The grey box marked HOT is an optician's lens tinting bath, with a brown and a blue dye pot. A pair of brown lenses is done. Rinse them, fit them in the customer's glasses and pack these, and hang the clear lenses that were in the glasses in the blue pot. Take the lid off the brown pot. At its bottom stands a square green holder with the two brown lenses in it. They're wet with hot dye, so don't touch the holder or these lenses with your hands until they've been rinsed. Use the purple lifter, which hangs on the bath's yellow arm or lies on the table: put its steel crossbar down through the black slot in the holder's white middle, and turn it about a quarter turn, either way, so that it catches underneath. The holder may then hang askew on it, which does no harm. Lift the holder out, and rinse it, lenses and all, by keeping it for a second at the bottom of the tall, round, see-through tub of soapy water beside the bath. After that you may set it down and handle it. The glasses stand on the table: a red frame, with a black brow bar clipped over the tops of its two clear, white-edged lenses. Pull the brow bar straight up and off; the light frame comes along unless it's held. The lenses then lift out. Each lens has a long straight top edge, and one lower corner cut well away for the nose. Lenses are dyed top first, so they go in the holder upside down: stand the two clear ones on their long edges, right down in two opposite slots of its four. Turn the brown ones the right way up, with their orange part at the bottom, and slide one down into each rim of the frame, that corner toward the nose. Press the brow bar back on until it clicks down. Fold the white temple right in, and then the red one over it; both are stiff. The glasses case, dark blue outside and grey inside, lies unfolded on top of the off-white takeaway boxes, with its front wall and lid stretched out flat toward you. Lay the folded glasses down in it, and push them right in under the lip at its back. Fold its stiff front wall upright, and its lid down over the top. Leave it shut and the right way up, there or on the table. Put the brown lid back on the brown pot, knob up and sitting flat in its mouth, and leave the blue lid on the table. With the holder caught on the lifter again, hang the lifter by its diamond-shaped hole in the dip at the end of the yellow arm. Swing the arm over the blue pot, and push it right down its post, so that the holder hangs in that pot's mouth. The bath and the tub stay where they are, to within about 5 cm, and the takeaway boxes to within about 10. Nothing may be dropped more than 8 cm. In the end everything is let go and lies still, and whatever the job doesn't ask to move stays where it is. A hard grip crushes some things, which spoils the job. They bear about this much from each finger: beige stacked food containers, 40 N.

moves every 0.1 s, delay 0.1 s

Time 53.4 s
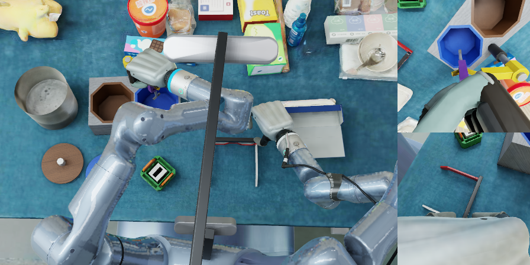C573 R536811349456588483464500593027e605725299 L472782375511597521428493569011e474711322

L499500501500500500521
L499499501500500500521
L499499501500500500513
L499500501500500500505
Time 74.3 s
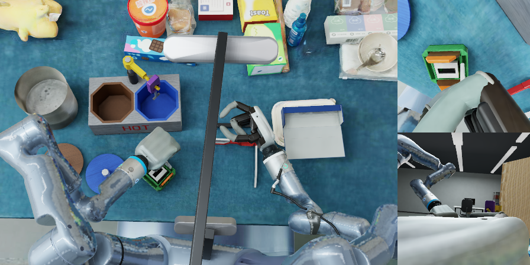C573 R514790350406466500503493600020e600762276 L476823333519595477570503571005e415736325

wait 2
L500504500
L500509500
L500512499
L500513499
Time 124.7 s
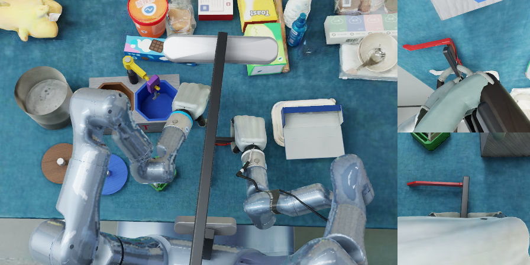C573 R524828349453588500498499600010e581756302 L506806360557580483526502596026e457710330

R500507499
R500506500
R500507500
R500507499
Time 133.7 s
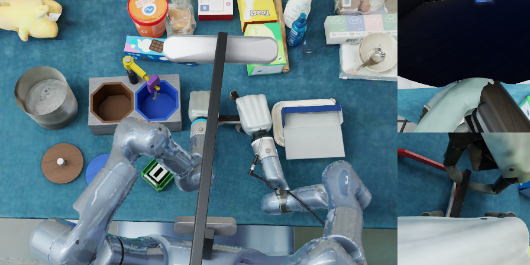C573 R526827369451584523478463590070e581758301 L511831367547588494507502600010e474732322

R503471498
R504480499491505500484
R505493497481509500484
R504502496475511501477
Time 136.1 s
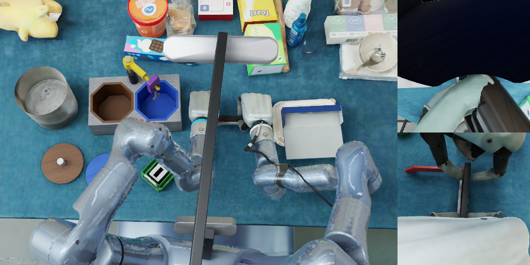C573 R529831366454589498496500600010e583748308 L511831366547588494508503600011e474732322

L500499501500500500516
L501500500500500500505
hold
hold
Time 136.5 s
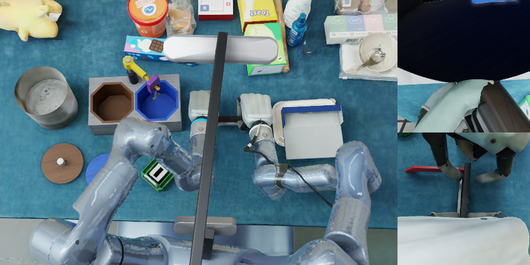C573 R529831366453588498496500600010e583748308 L511830367547588495507502600024e474731322

hold
L500488499
L499475499
L497477501507505505519
L494487498512510510519
L493498492514513513528
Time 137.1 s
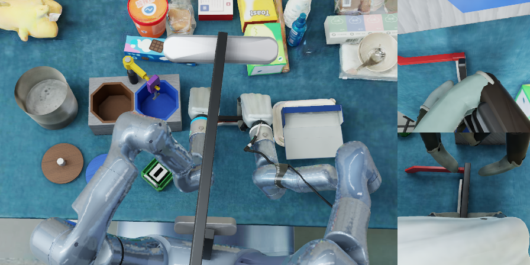C573 R529831366453589498496500600010e583748308 L510823365541591498514496599038e476729321

L493499494516514513521
L494501493516514513529
L494502494516514513522
L496511496510509508514
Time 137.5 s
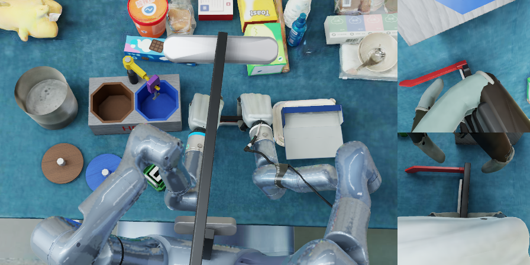C573 R529831366453589498496500600010e583748308 L507824363525596513535478591071e481736316

L498519497504504503506e494527494
L498518498e491521498
L499514498
L507507499499500495500
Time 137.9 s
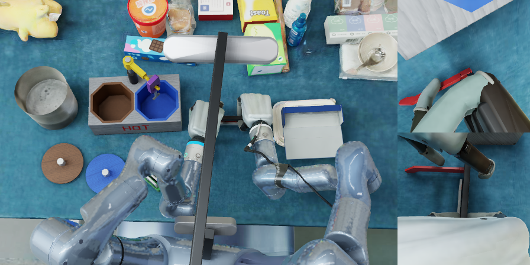C573 R529831366453589498496500600010e583748308 L506830362523596516539476589074e480744314

L514503497497499491500
L518501499496499489496
L520501501496499488500e490504505
L517500507497499488494e488505507
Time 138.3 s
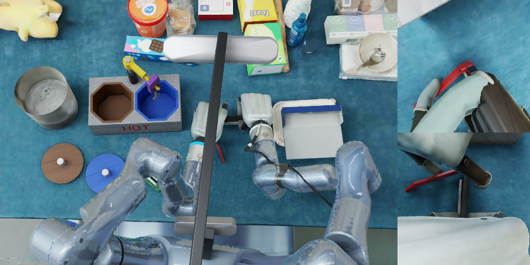C573 R529831366454589498496500600010e583748308 L513831362536592512534475591074e479746314

L516500510497498487495
L512499512498498489500
L510500512498499492500
L506500511499500496500
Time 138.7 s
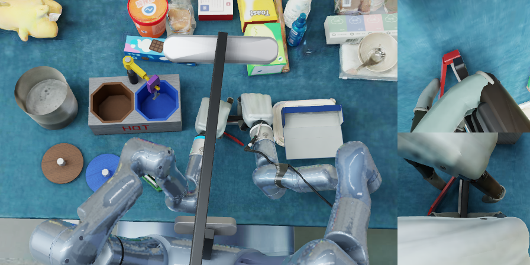C573 R529831366454589498496500600010e583748308 L518831366549587509528475593072e476747315

L504499510
L503499509
L503499509
L501499506e494501503
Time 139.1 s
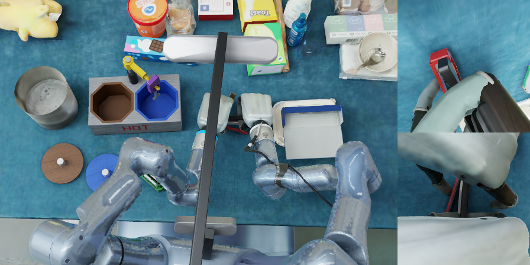C573 R529831366454589498496500600010e583748308 L520831369550586508528475593072e475747316

L500499503e494501503
L500499502
L500498502
L500498502
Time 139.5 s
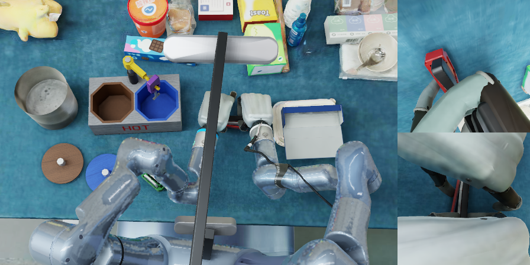C573 R529831366454589498496500600010e583748308 L520831369550586508528475593072e474748316

L500499502
hold
hold
hold
hold
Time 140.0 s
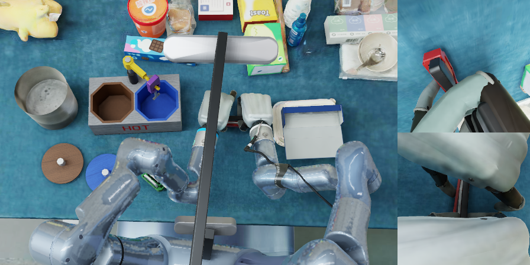C573 R529831366454589498496500600010e583748308 L520831370550586509528474593072e474747317

L499490496
L498481493
L497469498499499500500
L497463502498497500500
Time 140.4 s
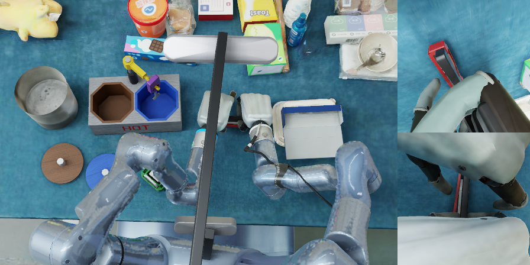C573 R529831366453588498495500600010e583748308 L519825367550586507528476593072e473740320

L490453513493488502500
L483450519486481504500
L481446520486477503490e485444512
L481448513488477503490e489456504
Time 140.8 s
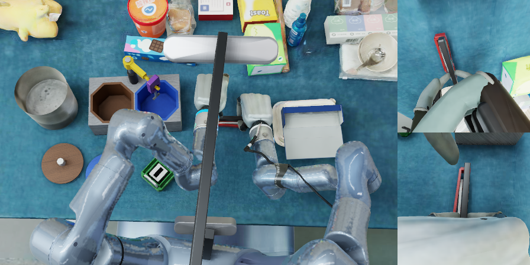C573 R529831366453588498495500600010e583747308 L513805374542590506507490599066e471721325

R502485501 L479449507491477503481
R504470501 L479447505494476504486
R507459503503500501494 L476450502495476505479
R510457501505500500494 L473452500496475505485
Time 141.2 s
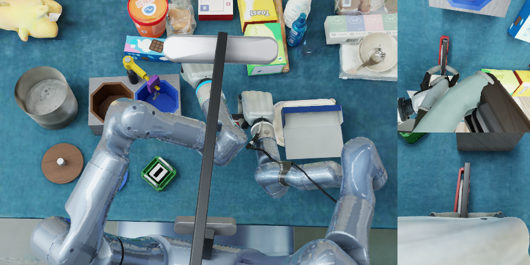C573 R530821366453588499495499600010e587742308 L503784378533594509474499597037e470708324

R518452499511500500494 L460469496496475503494
R523447498516501500494 L452485492496476500500
R534454494519501500494 L444497491496476500500
R540460491520500500494 L443500491497477500500
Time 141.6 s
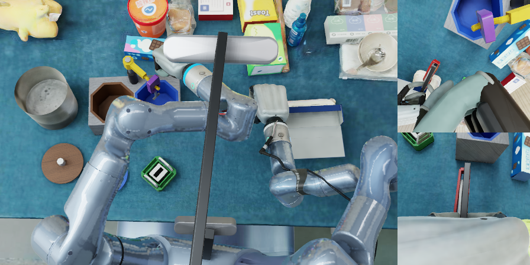C573 R538801364453587516495479598010e596737304 L484775377526595515443502582030e469704323

R551481487520499499494 L457502492498483501500
R556496485520498500494 L470502495498489501500
R560509482519497499494 L486502497499495500500
R558509483519497498494 L494500499
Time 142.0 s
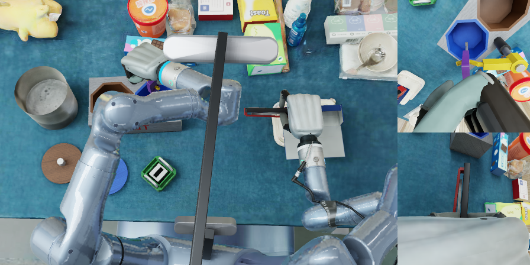C573 R559797358451578539493452587010e607741290 L471776375522596517429504571030e464704326

R557510482519497498494
R557510482519497499494
R543508486514498498494
R528505490510499498494
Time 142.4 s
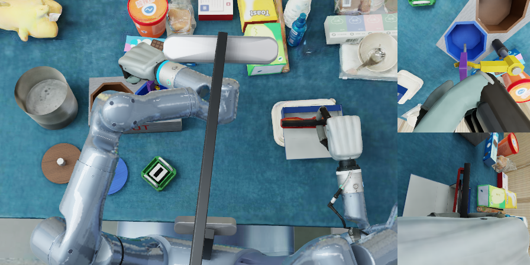C573 R581800351451567555489432573010e610749278 L471775375522596517429504571030e464703326

R511502495505500500494
R504501498
hold
hold
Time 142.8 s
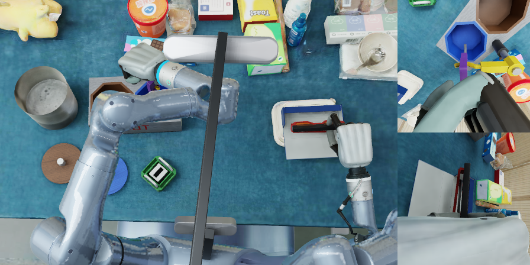C573 R583801350451565558489429570010e607754274 L471776375522596517429504571030e464704326

hold
R500509502503500500494 L500507500
R500520504505500500494 L500514500
R498524506505500500494 L501519500
R498520508504500500494 L501518500
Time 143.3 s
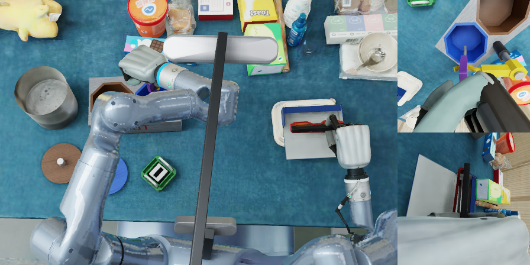C573 R583806352450561561489426566010e602761273 L471780375522596517429504570030e464705326

R499513510 L500511500
R499508512 L500504500
R499504513 L500501501500500500472
R499504513 L501501501500500500472
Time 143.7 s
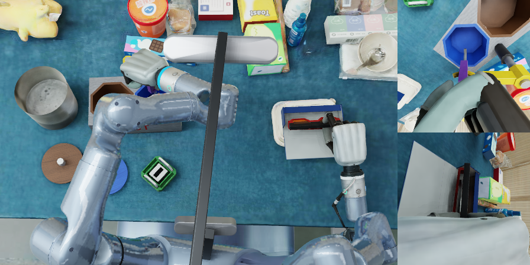C573 R583810356450561562489424565010e595768273 L471782374522596517429504570011e465708327

R499503508 L501501501500500500493
R500502503 L501500500500501500493
R500501500500500500520 L501500500500501500493
R500501500500500500520
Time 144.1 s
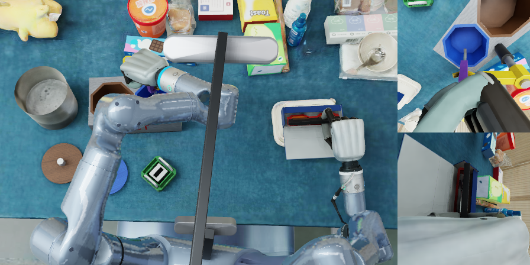C573 R583811358450560562489424564010e593769274 L471783374522596517429504571011e465708327

R500501500499501500512
R501501500499501500505
R501500501
hold
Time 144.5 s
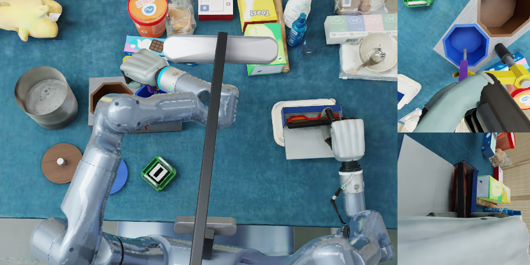C573 R583811358451561562489425565020e593769274 L471783375522596517429504571011e465708327

hold
hold
hold
R501498494
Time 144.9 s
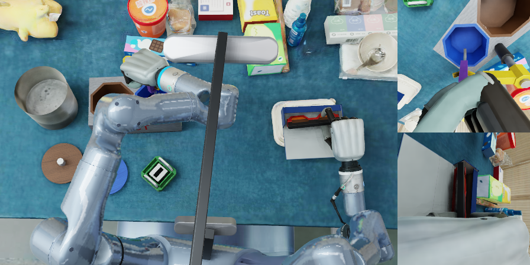C573 R583811358451561562489425565020e594768274 L471783375522596517429504571011e465708327

R501496489
R501494486
R500494485
R496496488499497495509
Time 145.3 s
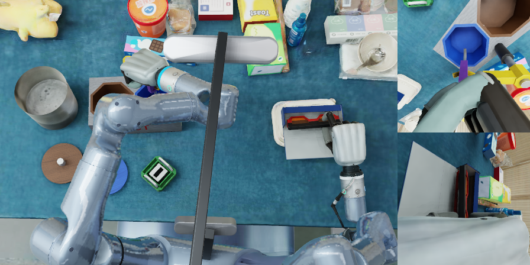C573 R583809353451561562489425565020e598765273 L471783375522596517429504571011e465708327

R492499490497494490509
R489500492495492487514 Le503495498
R488501493494492486511 Le503495498
R488501494495493488514
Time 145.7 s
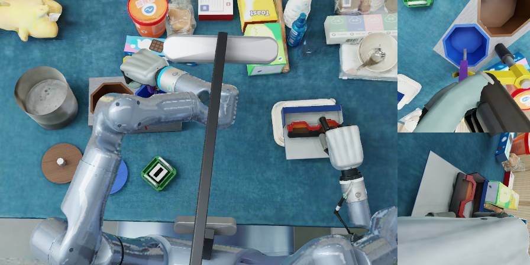C573 R579810350458573554471433568032e604758276 L471783375522596517429504571011e465707326

R489501495496494490511
R491502496496495492508
R495501497498497496505
R496500497498497496511
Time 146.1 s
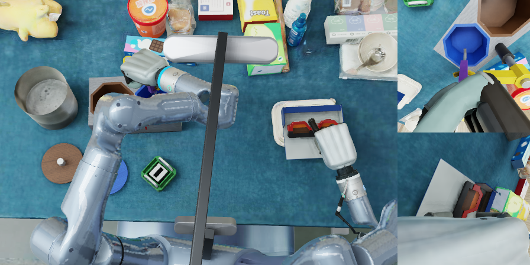C573 R576810349463580548460440569039e608751280 L471783375522596517430504571011e465707326

R495501497498496494511
R494501497497496493507
R493501497497496493500
R495500497498497496500
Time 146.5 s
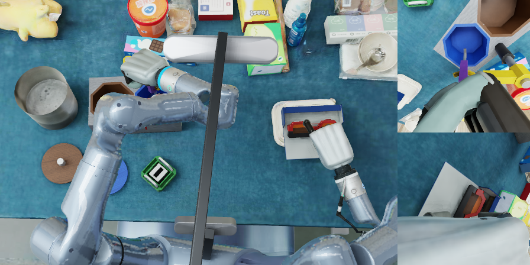C573 R574811348469585543451447569046e609748281 L471783375522596517430504571011e465706326

R498500498e503496498
hold
hold
hold
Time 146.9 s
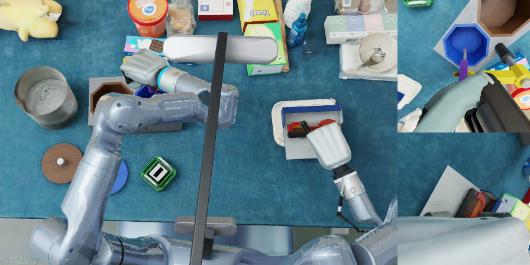C573 R573811347469585542449448569046e610744283 L471783375522596517430504571011e466706326

hold
R499503503494500495500 L503495497
R499506507488500491500 L507490494
R499504510488502491500 L513491488
R500503509490503492500 L517495484
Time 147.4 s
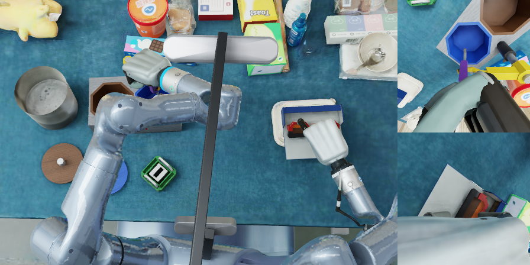C573 R573812349478592532446462575046e611738287 L474780372522596517429504571011e467705325

R499502509491503494500 L517498485500508500493
R500501509492503494500 L514499487500515500493
R500500509496499498496 L511498494500523500493
R499500510500495501500 L508499497500529500493
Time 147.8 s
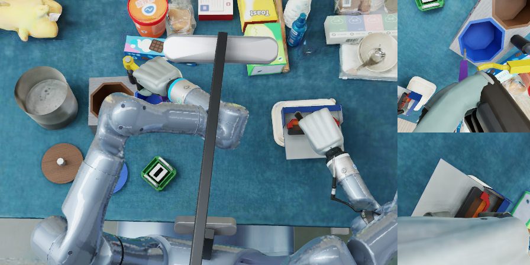C573 R572813353484596522446473580046e610730291 L480780367525596512446504584011e465701324

R501501509502492500494 L507499499500531500493
R499501507502490501495 L507499499500531500493
R499501507503488502493 L506499500501531500493
R499501506504486503495 L506499500501531500493
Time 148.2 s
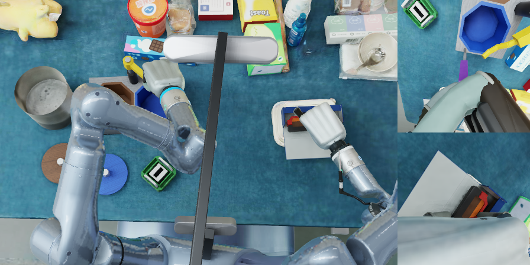C573 R573813356479595522437469571041e609732293 L483780366528596499488504599011e452694325

R499501505504485503493 L505499499501531500493
R499502505504485502495 L505499499500531499493
R499501503503491501500 L504499497500531500493
R498501500502497500500 L503499495501531500493
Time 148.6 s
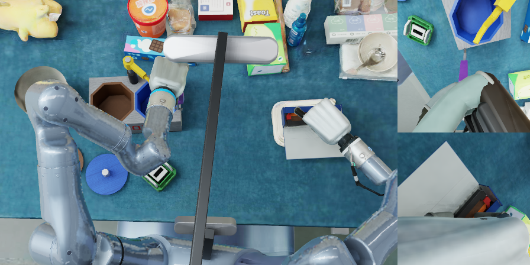C573 R573813358471593523426464557034e607737293 L486780364525596487533504594011e434690323

R499501498 L498500489501531500493
L493500485500531500493
L489500474500531500493
L488500466501531500493
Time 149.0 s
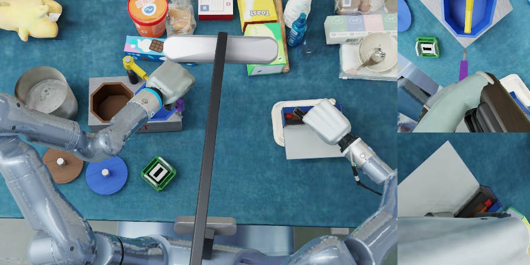C573 R573813358471593523426463557034e607738293 L485779358518596478571503570011e411690315

L488504466501532500493
L486507472501532501493
L484511476501531502493
L486513477500531501493
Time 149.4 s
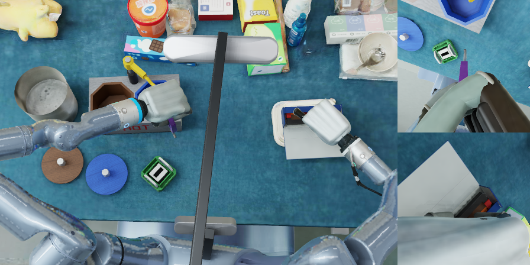C573 R573813358471593523426463557034e607738293 L481781345506596473595503530011e392704303

L488514478499531500493
L491514476498531499493
L494513474498531498493e510538512
L494512475499532498493e515529520
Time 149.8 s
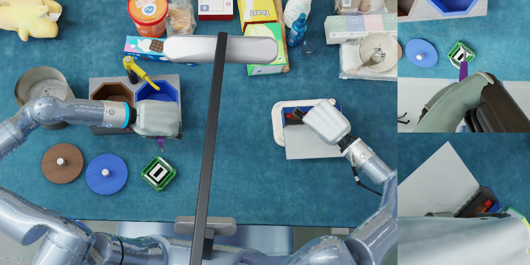C573 R573813358471593523426463557034e607738293 L475788337493596474599504486011e388726302

L494512476499532499493
L494512477499532499493
L496517481499529499493
L497520485499526500493
